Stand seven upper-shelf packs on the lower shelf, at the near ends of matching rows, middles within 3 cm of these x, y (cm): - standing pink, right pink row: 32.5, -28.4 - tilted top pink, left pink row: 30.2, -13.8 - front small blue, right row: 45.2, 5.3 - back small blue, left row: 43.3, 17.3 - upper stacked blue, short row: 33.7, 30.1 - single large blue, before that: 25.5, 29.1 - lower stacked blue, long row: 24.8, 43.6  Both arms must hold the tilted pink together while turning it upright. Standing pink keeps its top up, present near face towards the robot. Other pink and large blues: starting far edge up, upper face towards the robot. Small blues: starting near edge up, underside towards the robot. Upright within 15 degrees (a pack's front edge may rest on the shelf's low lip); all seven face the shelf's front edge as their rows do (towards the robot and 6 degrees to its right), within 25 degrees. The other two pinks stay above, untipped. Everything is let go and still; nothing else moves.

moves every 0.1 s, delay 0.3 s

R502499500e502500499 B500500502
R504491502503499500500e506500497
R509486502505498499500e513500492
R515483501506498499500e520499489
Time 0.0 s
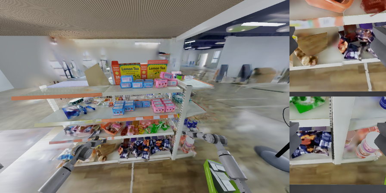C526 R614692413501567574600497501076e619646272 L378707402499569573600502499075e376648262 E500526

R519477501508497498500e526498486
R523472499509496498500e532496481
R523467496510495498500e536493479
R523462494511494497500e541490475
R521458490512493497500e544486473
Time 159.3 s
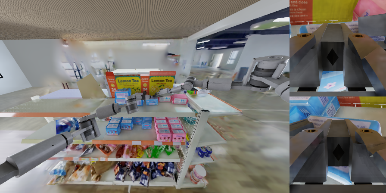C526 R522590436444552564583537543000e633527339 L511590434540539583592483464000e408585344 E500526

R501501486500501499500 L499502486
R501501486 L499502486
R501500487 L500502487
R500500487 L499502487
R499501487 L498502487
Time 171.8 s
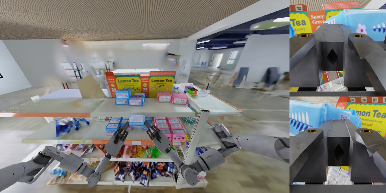C526 R498611366438457566579465550000e617615322 L467610365549448571587529461000e361618317 E500526

R492512496500507504500e471515483 L497512498499501501500
R492512496499507504500 L497513498
R493512496499506504500 L497512498
R493512497498505504500 L498512498498501500500
R493513498497505503500 L498513499496500500500
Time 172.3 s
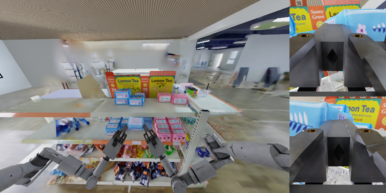C526 R495618365452453574588472539000e603624312 L464616365549450571587529460000e360619315 E500526

R493513498496505503500 L498513500496500500500
R492513498496505503500 L498514499496500500500
R493513500494505502500 L498514501494499499500
R494513501492504502500 L498514502492499499500
R494513502492503502500 L499514502492499499500
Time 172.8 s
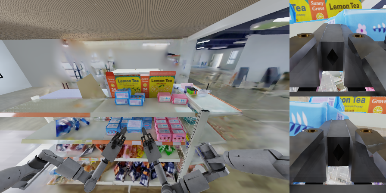C526 R493625365464454581593481531000e591630302 L462623365549453574587526459000e359621313 E500526

R494513502492504502500 L499514503492498499500
R494513503491503501500 L499514504490498499500
R494513503489502501500 L500514504488498499500
R496513504489502501500 L500513504489497499500
R495513504489501500500 L500513505489497499500
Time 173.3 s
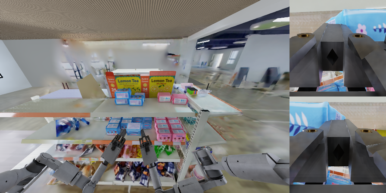C526 R492632366472466590596489526000e584632296 L460630367545465582589517459000e358623310 E500526

R495513505488501500500 L501514505488498499500
R496512505489502500500 L500513504489498500500
R496512504489502500500 L500513504489497500500
R495513504489502500500 L501514505488497500500
R496513505489502500500 L501514505488497500500e503500503
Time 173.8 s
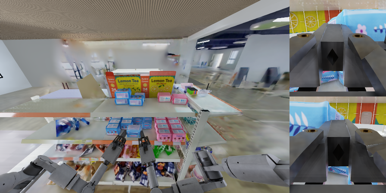C526 R490640370477488597597497522000e582632294 L459638370539485591592506462000e358624308 E500526

R496512505488501500500 L500513504489498500500
R496512504488501500500 L501513504489498500500
R496513504488502500500 L501513505488497500500
R496513504488502500500 L501514504487498500500
R496512504487502500500e492493509 L501514504487498501500
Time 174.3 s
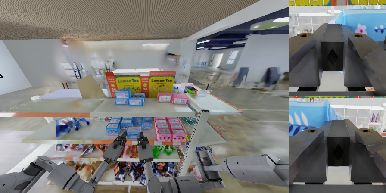C526 R490646372481508598598501519000e580631294 L458645373533503594594499467000e358624308 E500526

R497513504488501500500e493491511 L502513504488498501500
R497512504488501500500 L502513504488499500500
R498512504487502500500 L502514503487499500500
R497512503487502500500 L503513503487499501500
R497512503487501499500 L503513503487499501500e505502501
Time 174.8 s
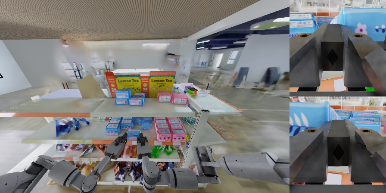C526 R489654375485530594599505514000e576628297 L458653375528526592596493472000e359624309 E500526

R498512503488501499500e494488515 L502514503487499500500e505502500
R498513503488501500500e493487516 L502514503487498500500
R497512504487501500500 L503513503487499501500
R498512504487501499500 L503513503487499501500
R497512504487501499500 L503511504488499500500
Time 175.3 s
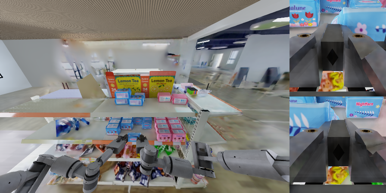C526 R489661377489552585599507509000e573624302 L458660378524548584597489479000e361623311 E500526

R497512504487502499500e492484515 L503512503487499500500e507498507
R497512504487501500500e493482518 L502512505487499501500e509497508
R498510506488500500500 L503512505488499501500
R498511507488501500500 L503511506488499501500
R497507509491500501500 L503507508490500501500
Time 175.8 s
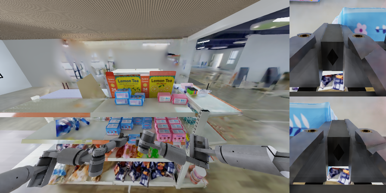C526 R489668379493572569600506504000e569618308 L458667380520568570598487485000e365620317 E500526

R498505511493499501500e502485517 L503504511493500500500
R498504512493499501500e503483519 L503503512494500500500
R498503513493499502500 L503504512493499501500
R498504512493499502500 L503504511493499501500
R498503512496500502500 L504502512496500500500
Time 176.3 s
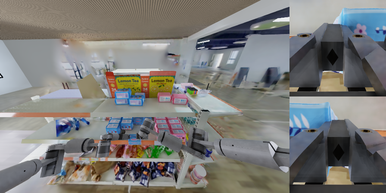C526 R489673384492583556600507503000e568611315 L458672385518579558598487489000e369616323 E500526

R498500513 L503501513
R498501512499500501500e501488510 L502500511499500499500
R497500511e501487511 L502501510498500500500
R498499510499499501500 L502501509
R498500509 L503500508
